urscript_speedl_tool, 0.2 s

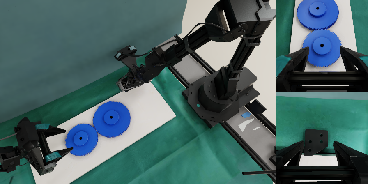R -36 669 416, -29 86 43, 82 0 57, 56. L -238 588 134, 68 61 41, 52 0 -85, 56. Camera 699, 0 88 47, 100 0 0

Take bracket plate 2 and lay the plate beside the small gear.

speedl(in_tool([-0.003, 0.001, -0.001, 0.00, 0.00, 0.00]), a=5) # right
rq_move(2) # right
speedl(in_tool([0.000, 0.000, 0.000, 0.00, 0.00, 0.00]), a=5) # left
rq_move(0) # left
